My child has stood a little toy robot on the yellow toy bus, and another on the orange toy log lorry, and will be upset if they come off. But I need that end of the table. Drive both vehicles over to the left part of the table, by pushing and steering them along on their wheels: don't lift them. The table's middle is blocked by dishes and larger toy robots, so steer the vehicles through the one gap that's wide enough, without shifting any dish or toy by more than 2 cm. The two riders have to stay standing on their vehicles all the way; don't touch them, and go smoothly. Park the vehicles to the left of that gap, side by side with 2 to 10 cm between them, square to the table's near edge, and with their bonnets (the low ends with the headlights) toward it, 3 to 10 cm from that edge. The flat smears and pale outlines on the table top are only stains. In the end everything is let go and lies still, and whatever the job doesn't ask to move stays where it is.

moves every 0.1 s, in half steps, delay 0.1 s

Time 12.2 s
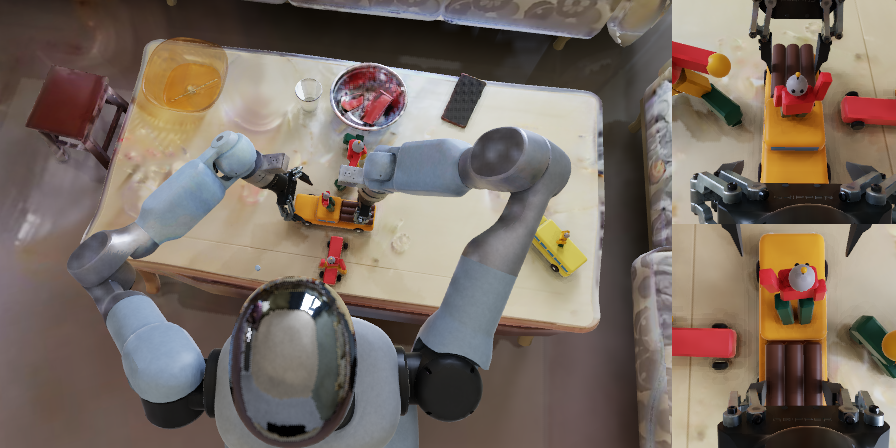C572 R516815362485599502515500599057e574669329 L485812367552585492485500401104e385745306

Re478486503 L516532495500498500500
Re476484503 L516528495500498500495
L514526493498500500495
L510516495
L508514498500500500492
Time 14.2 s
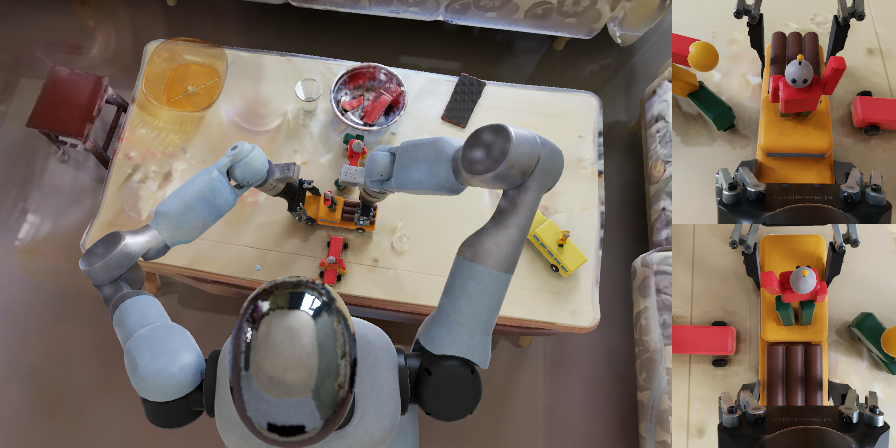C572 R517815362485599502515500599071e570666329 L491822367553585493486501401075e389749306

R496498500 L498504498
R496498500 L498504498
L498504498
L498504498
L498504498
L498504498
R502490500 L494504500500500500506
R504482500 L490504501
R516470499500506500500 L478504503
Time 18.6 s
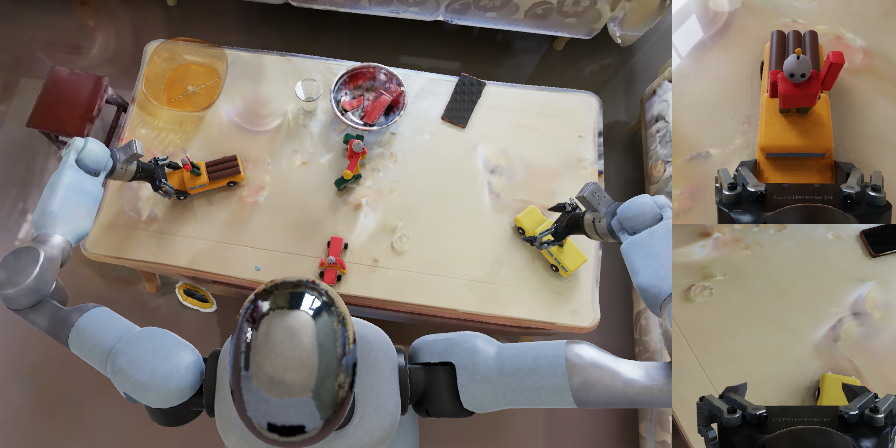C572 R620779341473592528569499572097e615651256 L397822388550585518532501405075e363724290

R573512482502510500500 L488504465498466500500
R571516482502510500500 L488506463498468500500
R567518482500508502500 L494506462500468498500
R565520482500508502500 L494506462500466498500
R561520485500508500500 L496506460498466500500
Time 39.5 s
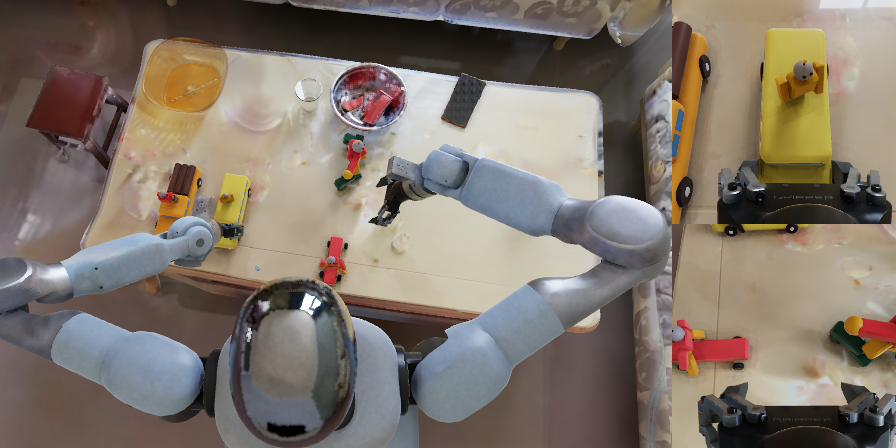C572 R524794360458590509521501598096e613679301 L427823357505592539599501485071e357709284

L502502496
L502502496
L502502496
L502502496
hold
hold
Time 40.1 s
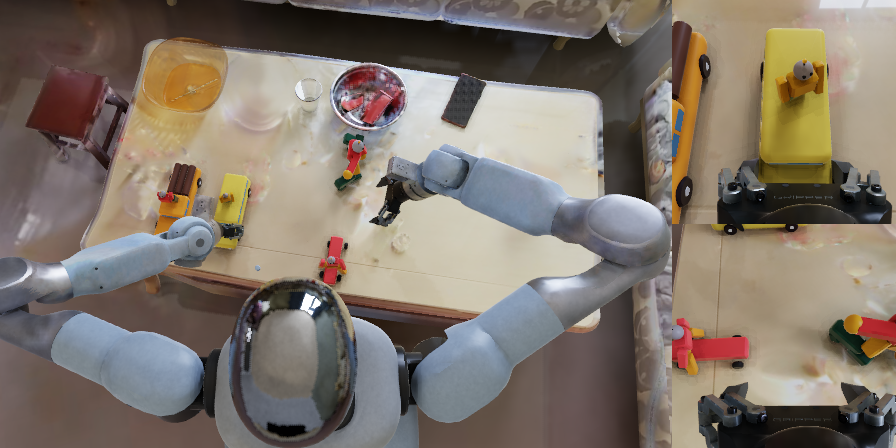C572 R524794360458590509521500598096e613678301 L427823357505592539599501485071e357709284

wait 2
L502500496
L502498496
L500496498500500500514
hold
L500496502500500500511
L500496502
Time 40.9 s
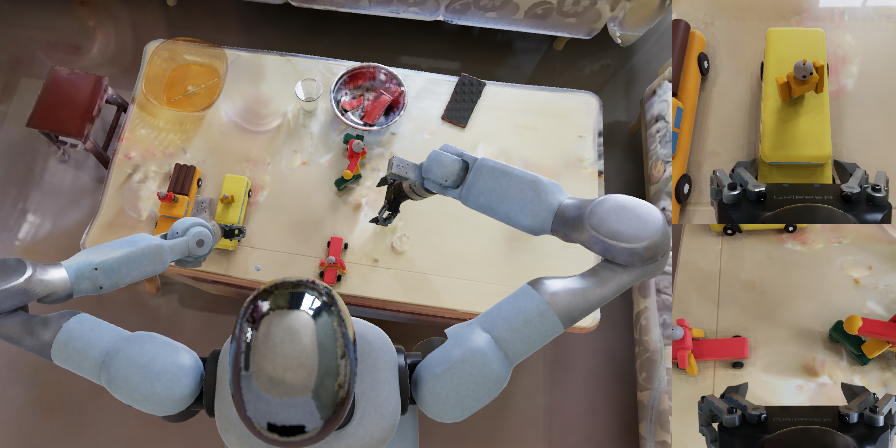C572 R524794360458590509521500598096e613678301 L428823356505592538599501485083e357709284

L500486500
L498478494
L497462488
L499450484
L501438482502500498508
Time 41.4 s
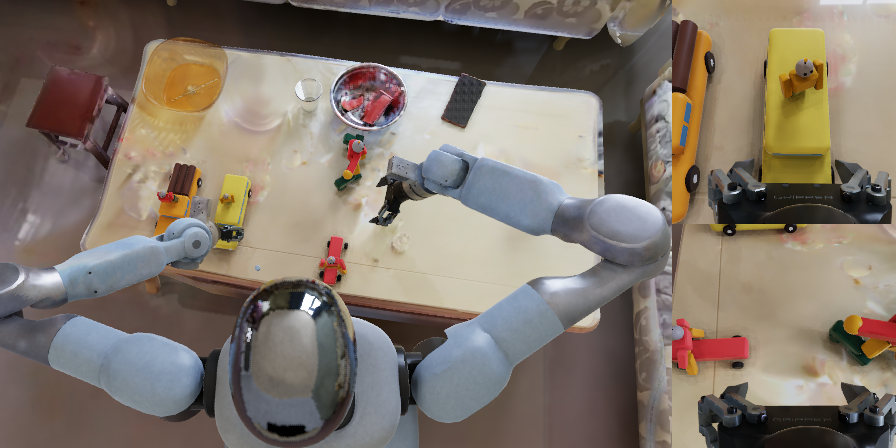C572 R524794360458590509521500598096e613678301 L427818353505592538599501485084e356707280

L501434478502500498508
L499436480502500500513
L501440482502502500509
L501454488502502498509
L502466492502500498505
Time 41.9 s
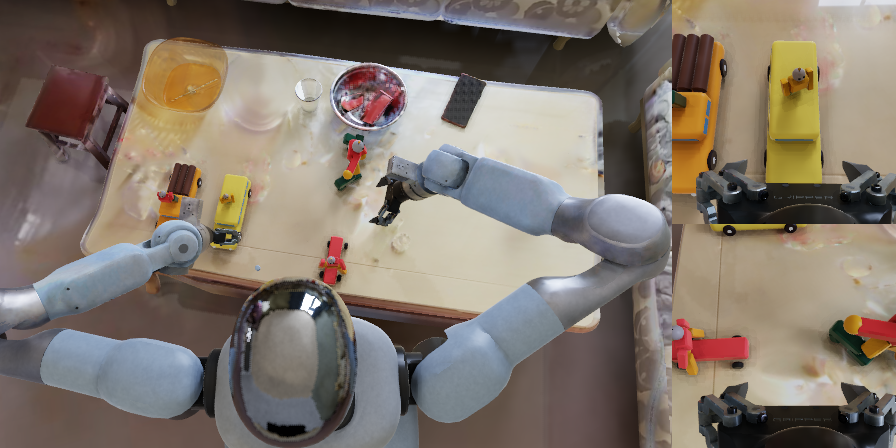C572 R524794360458590509521500598096e613678301 L426804347505592538599501485098e353704270

L502482498
L502492502
L500496502
L500496502
L500496504
L500496504
hold
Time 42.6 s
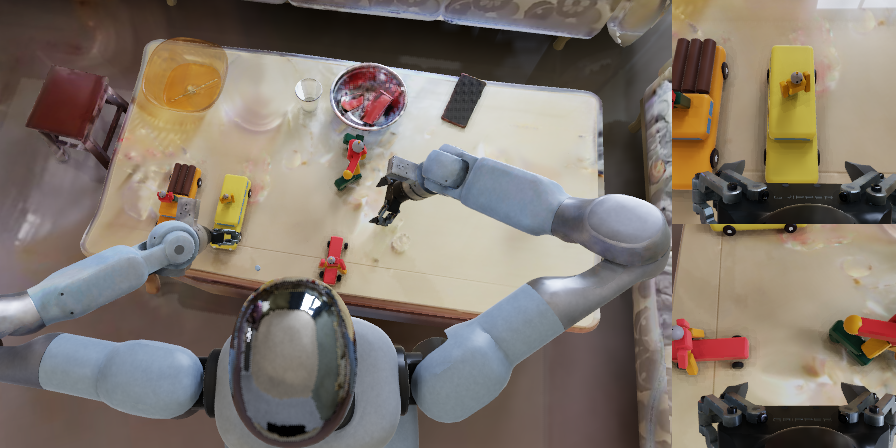C572 R524794360458590509521500598096e613678301 L426801346506592538599500485102e352703267

hold
hold
hold
hold
hold
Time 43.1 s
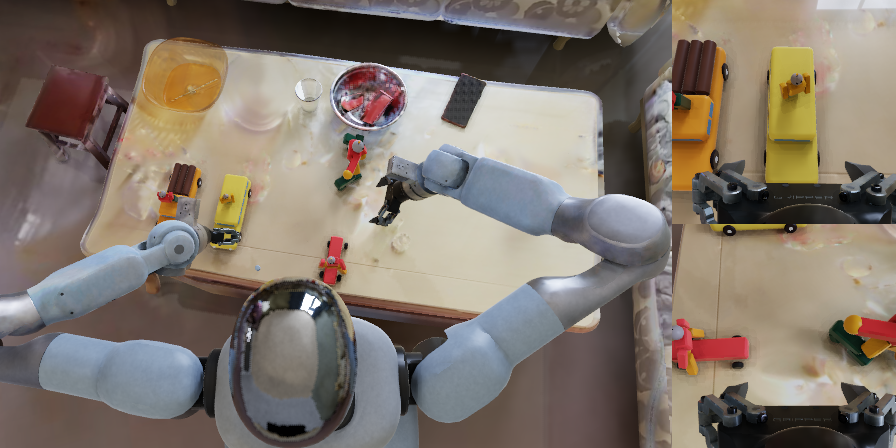C572 R524794360458590509521500598096e613678301 L426801346506592538599500485102e352703267

hold
hold
hold
hold
hold
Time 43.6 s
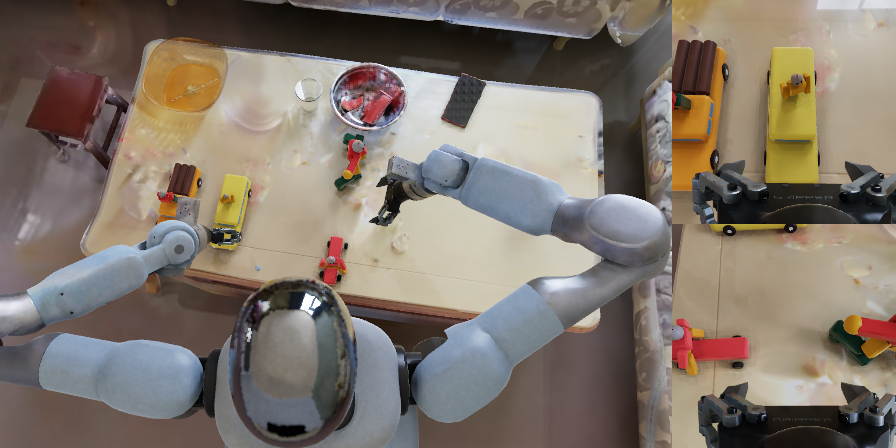C572 R524794360458590509521500598096e613678301 L426801346506592538599500485102e352703267

hold
hold
hold
hold
hold
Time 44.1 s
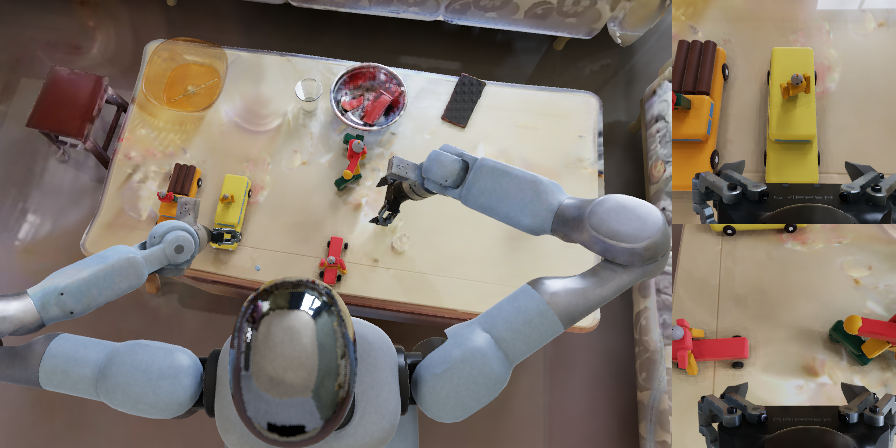C572 R524794360458590509521500598096e613678301 L426801346506592538599500485102e352703267

done
